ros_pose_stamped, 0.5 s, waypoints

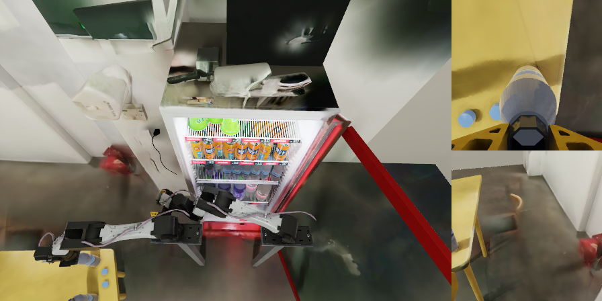R 172 386 337, 16 96 -21, 99 -16 1, 94. L -71 787 210, -2 28 -96, 99 12 1, 23. Camera -196 24 1419, 55 1 -84, 2 -100 0
right_pose: {position: {x: 0.1724, y: 0.3864, z: 0.3372}, orientation: {x: -0.592, y: -0.504, z: -0.482, w: 0.405}}
right_gripper: {position: 0.0936}
left_pose: {position: {x: -0.0706, y: 0.7871, z: 0.2096}, orientation: {x: -0.656, y: -0.741, z: -0.100, w: 0.101}}
left_gripper: {position: 0.0232}

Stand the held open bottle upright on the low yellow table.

right_pose: {position: {x: 0.1724, y: 0.3864, z: 0.3372}, orientation: {x: -0.592, y: -0.504, z: -0.481, w: 0.405}}
right_gripper: {position: 0.0939}
left_pose: {position: {x: -0.0755, y: 0.7859, z: 0.2076}, orientation: {x: -0.650, y: -0.746, z: -0.093, w: 0.109}}
left_gripper: {position: 0.0002}
